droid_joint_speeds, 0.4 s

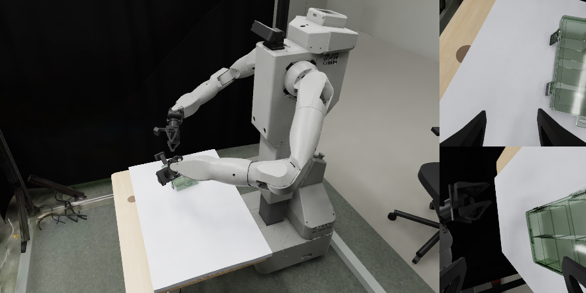R joints -18 -56 39 98 -133 -41 -5, 550 -172 158, 32 87 -37, -10 -36 -93, 90. L joints 53 43 -71 -87 39 35 33, 645 57 138, 23 -61 -75, -93 -36 0, 49. Camera 811 1260 1131, -29 -77 -56, -94 35 0

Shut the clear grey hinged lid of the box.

[-0.02, -0.03, 0.04, 0.01, -0.01, 0.01, 0.02, 0.00, 0.05, 0.01, -0.06, 0.01, 0.03, -0.05, 0.00, 0.45]
